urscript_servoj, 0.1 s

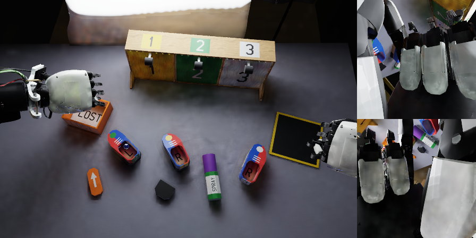R joints -33 -18 45 -86 42 -26, 358 -280 163, 0 0 -100, -38 -93 0, 47, tips 39 107 69, 43 36 75, 22 73 5, 37 71 -9, 48 71 -25. L joints 45 -55 98 69 -67 41, 507 300 99, -7 -3 -100, 21 -98 2, 1, tips 45 -83 65, 44 -55 68, 22 -72 11, 34 -72 -3, 47 -70 -18. Camera 173 51 726, 40 1 -92, 2 -100 0
servoj([-0.5708, -0.3090, 0.7824, -1.4943, 0.7257, -0.4559]) # right
rq_move(127) # right
set_thumb([0.039, 0.107, 0.069]) # right
set_index([0.043, 0.036, 0.075]) # right
set_middle([0.022, 0.073, 0.005]) # right
set_ring([0.037, 0.071, -0.009]) # right
set_little([0.048, 0.071, -0.025]) # right
servoj([0.7838, -0.9667, 1.7085, 1.1998, -1.1657, 0.7130]) # left
rq_move(252) # left
set_thumb([0.045, -0.083, 0.065]) # left
set_index([0.044, -0.055, 0.068]) # left
set_middle([0.022, -0.072, 0.011]) # left
set_ring([0.034, -0.072, -0.003]) # left
set_little([0.047, -0.070, -0.018]) # left

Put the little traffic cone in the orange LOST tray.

rq_move(133) # right
set_index([0.043, 0.035, 0.075]) # right
servoj([0.8049, -0.9757, 1.7380, 1.1852, -1.1778, 0.7202]) # left
rq_move(255) # left
set_thumb([0.045, -0.084, 0.065]) # left
